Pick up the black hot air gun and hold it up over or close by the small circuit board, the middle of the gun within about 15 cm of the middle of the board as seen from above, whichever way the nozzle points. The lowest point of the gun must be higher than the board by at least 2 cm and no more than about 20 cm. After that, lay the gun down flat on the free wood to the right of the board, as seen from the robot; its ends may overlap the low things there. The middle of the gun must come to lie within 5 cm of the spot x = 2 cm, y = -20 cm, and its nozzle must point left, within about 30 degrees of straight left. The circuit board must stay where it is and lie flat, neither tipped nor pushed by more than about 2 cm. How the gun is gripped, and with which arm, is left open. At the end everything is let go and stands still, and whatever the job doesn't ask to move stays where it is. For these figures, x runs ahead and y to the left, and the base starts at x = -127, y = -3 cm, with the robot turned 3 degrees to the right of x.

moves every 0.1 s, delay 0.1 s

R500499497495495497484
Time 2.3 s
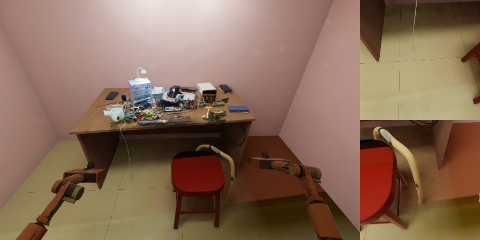C533 R609677418498563577600504499084e614649279 L391685407503561579600499497084e384652266 E500534

R499496494491489495484 L502499501
R501494495489487494494 L503499501
R500495495488486494500
R499494496489486494500
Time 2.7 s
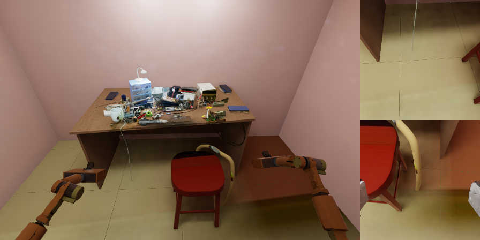C533 R610677415492574567599497514069e621646285 L391685407503561579600499497084e384652266 E500534

R500495496489487494500
R500495496489487494500
R500494496488486493500
R500495496488486493500
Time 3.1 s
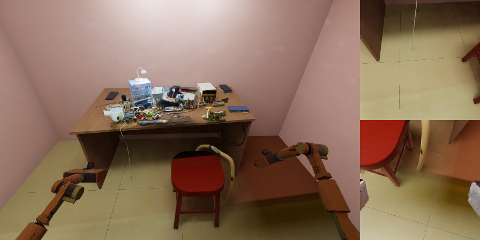C533 R610676412488586550593492535068e628641295 L391685407503561579600499497084e384652266 E500534

R499494497489487494500
R499495496489487494500
R500494496488486494500
R500494495488486494500
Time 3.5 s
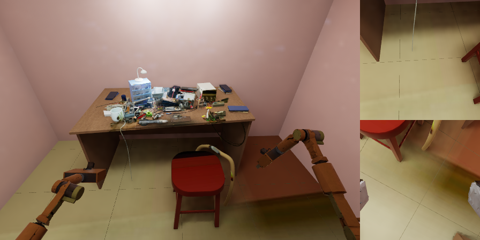C533 R611675409489594531583492555068e631633307 L392685407503561579600499497084e384652266 E500534

R500494496489487493500
R500495496489487493500
R500495497490488495500
R499496499493493497500
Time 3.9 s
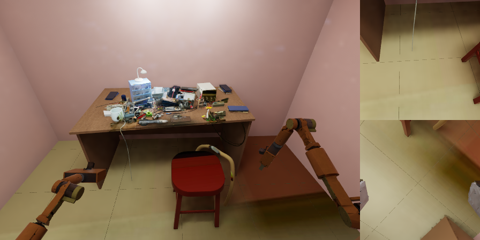C533 R611673406494599512570495571068e631626317 L392685407503561579600499497084e384652266 E500534

R499497498495494497500
R499497497495493497500
R499496497494493497500
R499497498495495497500
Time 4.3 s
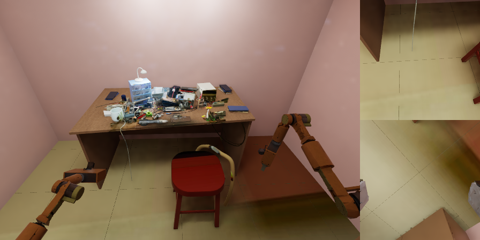C533 R612672404498600503562499578068e630622322 L392685407503561579600499497084e384652266 E500534

R499498501498498499500
R498498502
R498499501
R498499501
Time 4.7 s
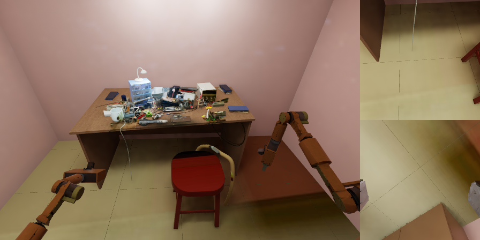C533 R612672404500600499560501580068e629620325 L392685407503561579600499497084e384652266 E500534

hold
B505500505
B510500510
B515501514
B518501516
B519501518
B519501518
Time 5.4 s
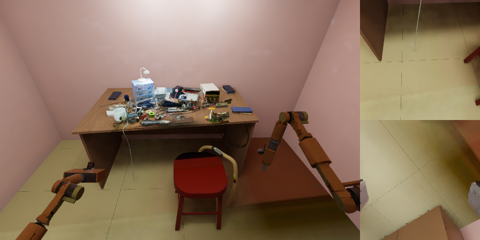C533 R612672404500600499560501580068e629620324 L392685407503561579600499497084e384652266 E500534

B519501519
B519502519
B519502519
B519502519
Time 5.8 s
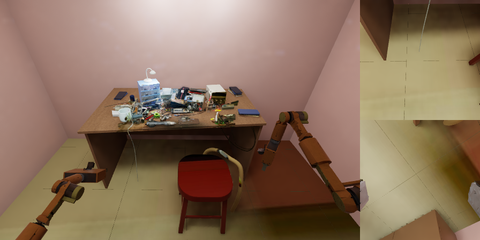C533 R612672404500600499560501580068e629620324 L392685407503561579600499497084e384652266 E500534

B519502519
B519501519
B519501519
B520501518
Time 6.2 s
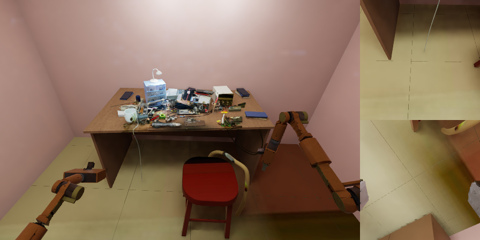C533 R612672404500600499560501580068e629620324 L392685407503561579600499497084e384652266 E500534

B520502518
B520502518
B520502519
B519502519
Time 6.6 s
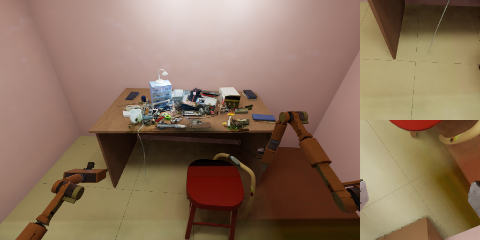C533 R612672404500600499560501580068e629620324 L392685407503561579600499497084e384652266 E500534

B519501519
B519501519
B519501519
B519502518
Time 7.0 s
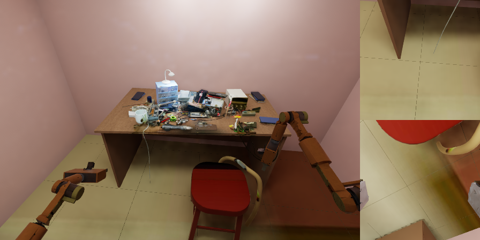C533 R612672404500600499560501580068e629620324 L392685407503561579600499497084e384652266 E500534

B519502518
B519502519
B520502519
B520501519
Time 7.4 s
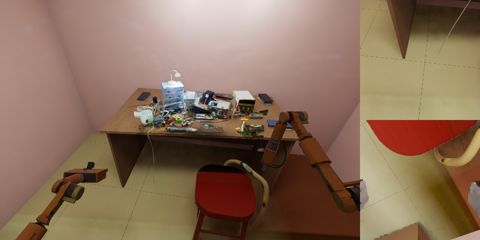C533 R612672404500600499560501580068e629620324 L392685407503561579600499497084e384652266 E500534

B520501519
B520501519
B519502518
B519502519
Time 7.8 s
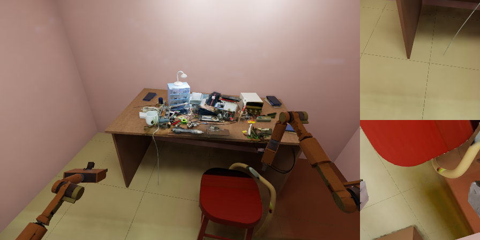C533 R612672404500600499560501580068e629620324 L392685407503561579600499497084e384652266 E500534

B519502518
B519501519
B520501519
B520501519
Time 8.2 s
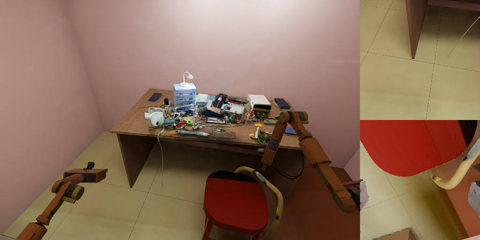C533 R612672404500600499560501580068e629620324 L392685407503561579600499497084e384652266 E500534

B520501519
B519502519
B519502519
B519502518
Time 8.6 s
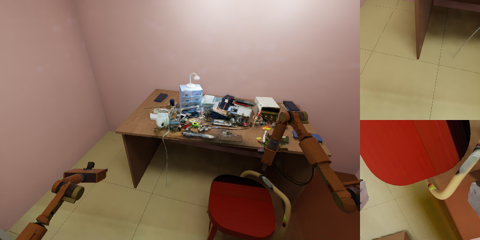C533 R612672404500600499560501580068e629619324 L392685407503561579600499497084e384652266 E500534

B519501519
B520501518
B520501519
B520501519
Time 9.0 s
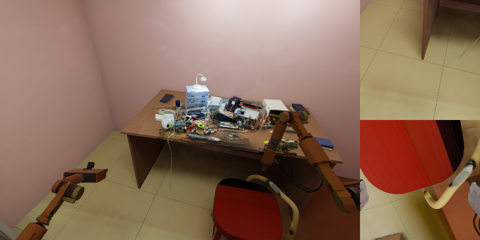C533 R612672404500600499560501580068e629619324 L392685407503561579600499497084e384652266 E500534

B520502519
B519502519
B519502519
B519501518
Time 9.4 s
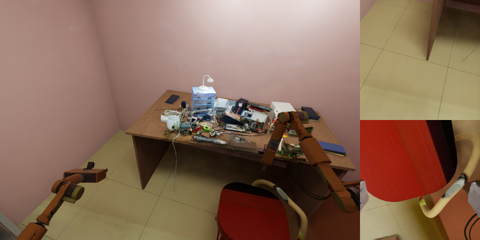C533 R612672404500600499560501580068e629619324 L392685407503561579600499497084e384652266 E500534

B520501519
B520501519
B520501519
B520501519
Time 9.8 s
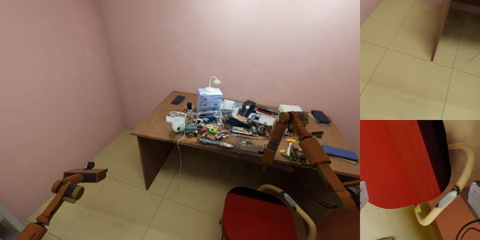C533 R612672404500600499560501580068e629619324 L392685407503561579600499497084e384652266 E500534

B519501519
B519501518
B519501518
B520502518
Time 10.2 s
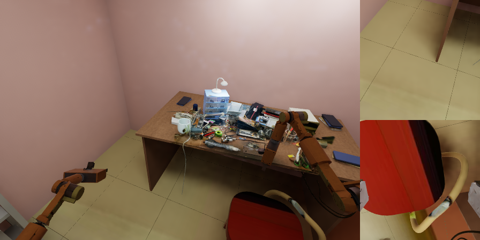C533 R612672404500600499560501580068e629619324 L392685407503561579600499497084e384652266 E500534

B520502519
B520502519
B520501519
B519501519
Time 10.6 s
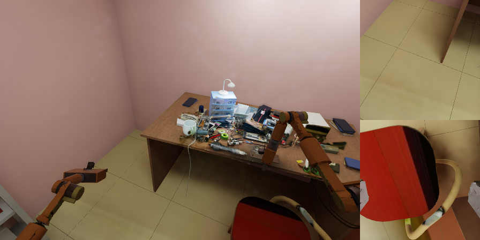C533 R612672404500600499560501580068e629619324 L392685407503561579600499497084e384652266 E500534

B519501519
B519501519
B520501519
B520501518
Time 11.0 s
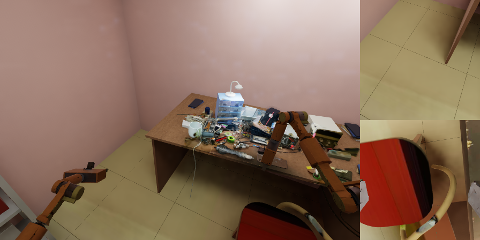C533 R612672404500600499560501580068e629619324 L392685407503561579600499497084e384652266 E500534

B520501518
B520501518
B520501519
B519501519
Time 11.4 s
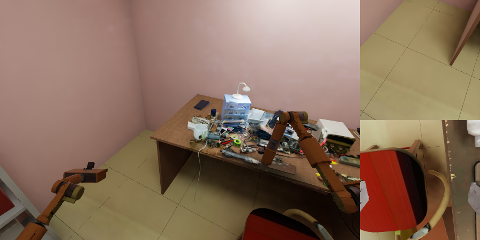C533 R612672404500600499560501580068e629619324 L392685407503561579600499497084e384652266 E500534

B520501519
B519501519
B520501519
B520501519
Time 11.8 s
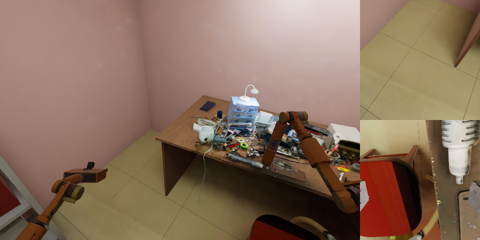C533 R612672404500600499560501580068e629619324 L392685407503561579600499497084e384652266 E500534

B520501519
B520501518
B519501518
B519501518
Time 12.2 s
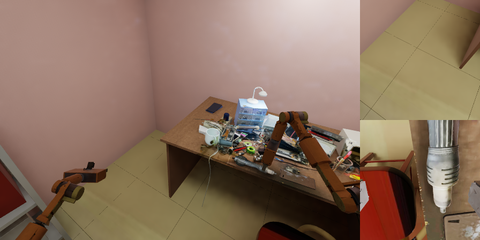C533 R612672404500600499560501580068e629619324 L392685407503561579600499497084e384652266 E500534

B519501518
B520501519
B520501519
B520501519
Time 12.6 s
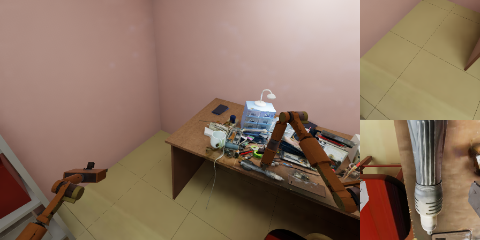C533 R612672404500600499560501580068e629619324 L392685407503561579600499497084e384652266 E500534

B520501519
B515501514
B510501508
hold
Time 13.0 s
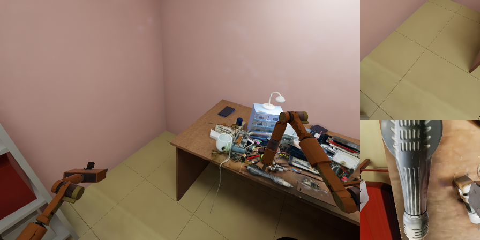C533 R612672404500600499560501580068e629619324 L392685407503561579600499497084e384652266 E500534

hold
hold
hold
hold
E300520
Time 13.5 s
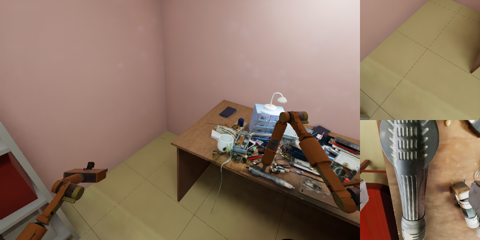C533 R612672404500600499560501580068e629619324 L392685407503561579600499497084e384652266 E496534

E300520
E343509
E412501
E475501
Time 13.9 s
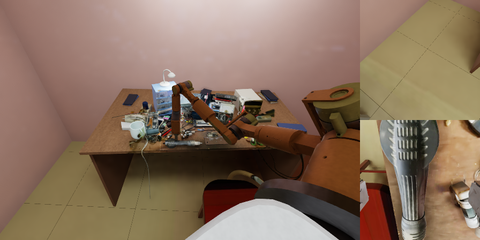C537 R488671436500600499499501600068e550619383 L311684306455561565581499558084e391651189 E464538

hold
hold
R507508498501499500495
R514515497501499500495
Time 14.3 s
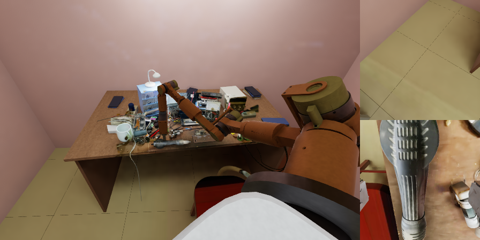C537 R479671435500600500494500600067e544619385 L308684297452561563579499562084e393651184 E460538

R515521496500499500493
R512521497500499500494
R509518498
R505512498
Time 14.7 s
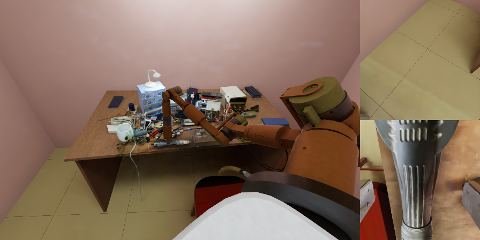C537 R485679434500600500493500600059e549623383 L308684297452561563579499562084e393651184 E460538

R502510499
R501510500
R501510499
R500508499
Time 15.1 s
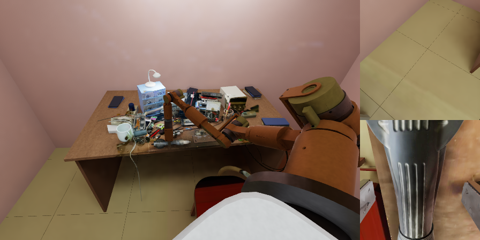C537 R486682434500600501493499600059e550624382 L308684297452561563579499562084e393651184 E460538

R500506500
R500505500
R501506500
R501506500
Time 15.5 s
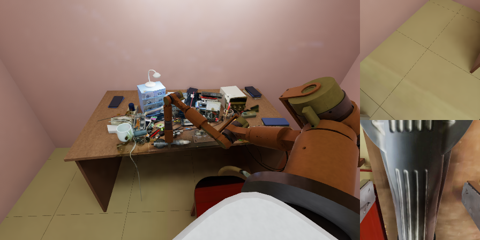C537 R486685434500600501493499600059e550625381 L308684297452561563579499562084e393651184 E460538

R500505500
R500503499500500500495
R500501499500500500495
R501501500500500500490
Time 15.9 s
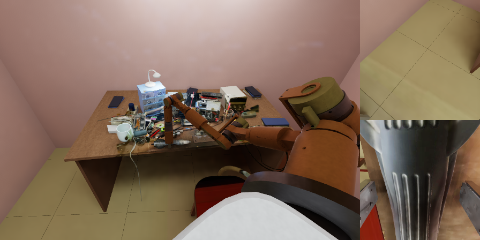C537 R486687434500600500493500600055e550625381 L308684297452561563579499562084e393651184 E460538

R500501500500500500490
R500501500500500500490
R500500500500500500490
R500500500500500500490
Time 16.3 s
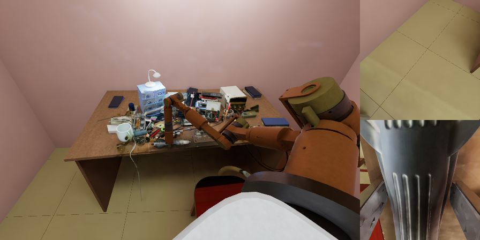C537 R486687434500600500493500600040e551625381 L308684297452561563579499562084e393651184 E460538

R500500500500500500490
R500500500500500500490
R500500500500500500490
R500500500500500500495
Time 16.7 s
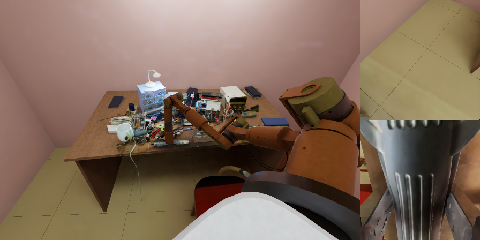C537 R486687434500600500493500600030e551625381 L308684297452561563579499562084e393651184 E460538

R500500500500500500495
R500500500500500500495
R500501500500500500505
hold
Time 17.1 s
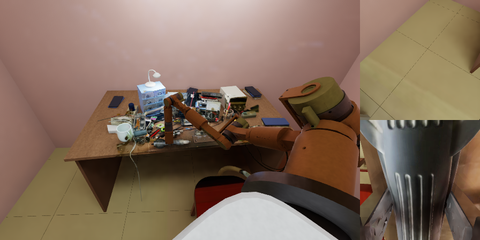C537 R486687434500600500493500600030e551625381 L308684297452561563579499562084e393651184 E460538

hold
R500488500
R500475500
R500468500500503500500
R501464501500507500500
R503471502500513500500
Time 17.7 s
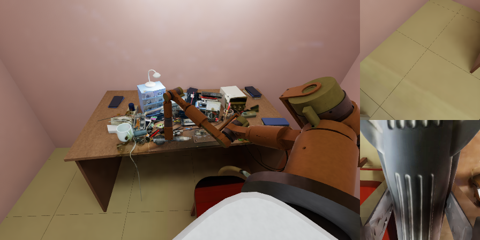C537 R486677433501600500496500600030e550624382 L308684297452561563579499562084e393651184 E460538

R504480503500518500500
R507486503500519500500
R509487504500518500500
R512490505500518500500
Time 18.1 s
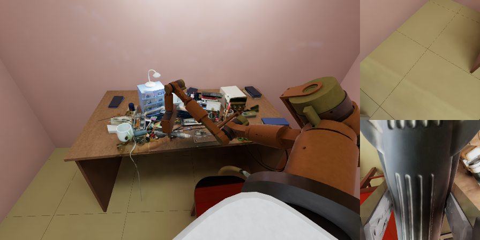C537 R488668435500600500522500598030e549622383 L308684297452561563579499562084e393651184 E460538

R513492505500519500500
R514494506500519500500
R515496506500518500500
R515498506500518500500
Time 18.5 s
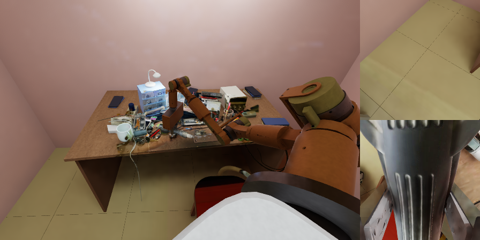C537 R494665437500600500548499588030e551623383 L308684297452561563579499562084e393651184 E460538

R516499507500519500500
R516500507500519500500
R516501506500518501500
R515501506499518501500
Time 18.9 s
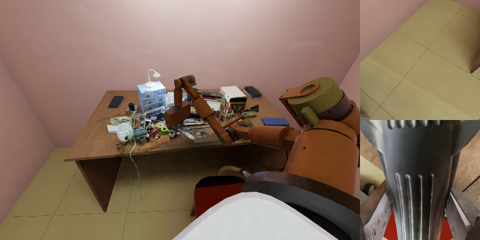C537 R500664440500600500571500571030e553624383 L308684297452561563579499562084e393651184 E460538

R515501506499519500500
R516500507500519500500
R516500506500518500500
R516500506500518500500
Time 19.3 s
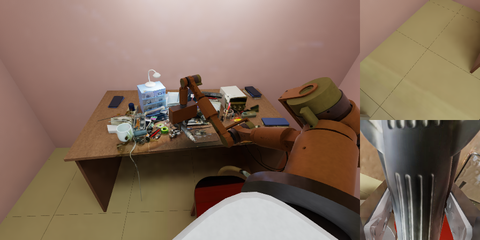C537 R507665442500600500588500548030e555625382 L308684297452561563579499562084e393651184 E460538

R515500506500519500500
R515500507500519500500
R516501506500519500500
R516501506500519500500
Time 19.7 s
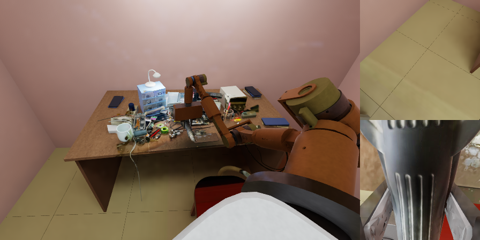C537 R513664445500600500598500521030e557625381 L308684297452561563579499562084e393651184 E460538

R516501506500518500500
R515501506500518500500
R515500506499519500500
R516500507499519500500
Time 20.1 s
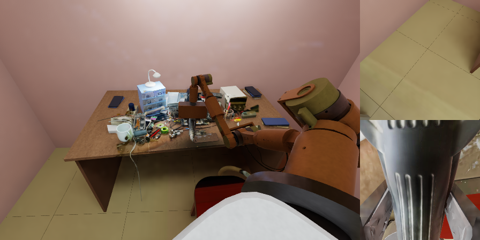C537 R520665448500600500600500493030e558626381 L308684297452561563579499562084e393651184 E460538

R516500506500518500500
R515501506500518500500
R515501506500519500500
R515500506500519500500
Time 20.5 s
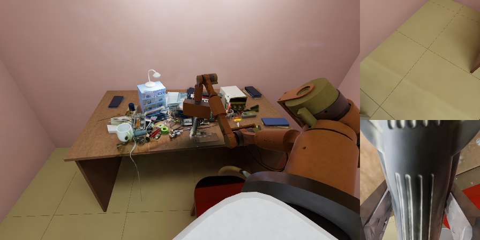C537 R526664450500600500594500466030e559626381 L308684297452561563579499562084e393651184 E460538

R516500507500518500500
R516500507500518500500
R515500507500519500500
R515501506500518500500
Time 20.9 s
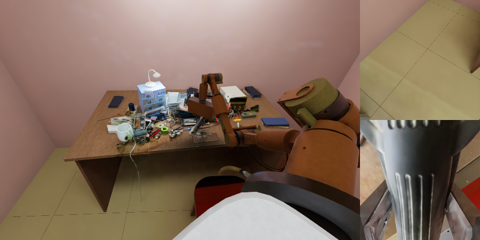C537 R533664453500600500581500441030e559626381 L308684297452561563579499562084e393651184 E460538

R513501505500516500500
R509500504500511500500
R507500503500506500500
R507500503500504500500
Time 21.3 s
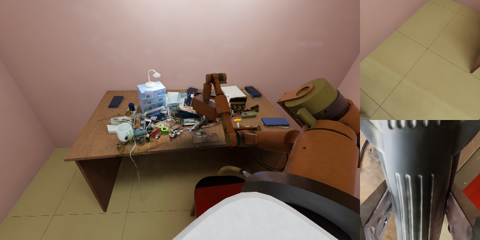C537 R538665455500600500567500426030e560626381 L308684297452561563579499562084e393651184 E460538

R507500503500503500500
R506500503500503500500
R505501502
R505501502500503500500
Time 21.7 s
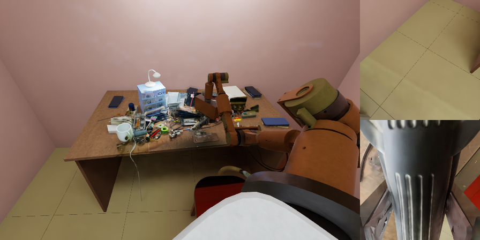C537 R540664456500600500564500423030e561625382 L308684297452561563579499562084e393651184 E460538

R505500502500503500500
R504500501
hold
hold
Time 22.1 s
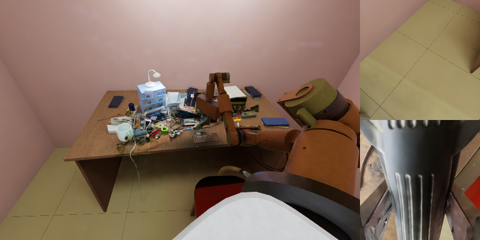C537 R542665457500600500562500421030e562625382 L308684297452561563579499562084e393651183 E460538

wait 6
R508501505500505500500
R517503510500510500500
R522503512500514500500
R523503512500517500500
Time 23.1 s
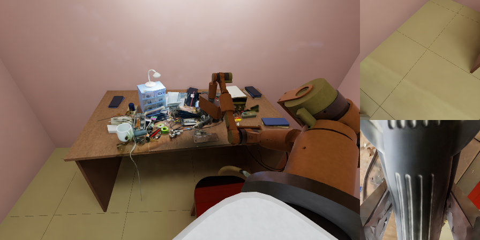C537 R546665459500600500553500415030e563624383 L308684297452561563579499562084e393651184 E460538

R523504513500517500500
R523504513500517500500
R522505512499517500500
R522506512499517500500
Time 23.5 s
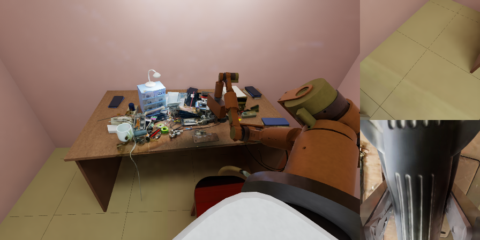C537 R556667465500600500530500404030e566622386 L308684297452561563579499562084e393651184 E460538

R521510512500517500500
R519514511500517500500
R515519508500517500500
R511522506500516500500
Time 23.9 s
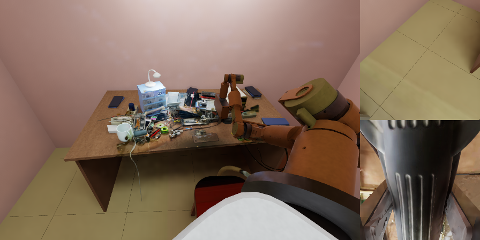C537 R565672469500600500504500400030e568620388 L308684297452561563579499562084e393651183 E460538

R505515503500509500500
R502513501
R501515500
R500514499
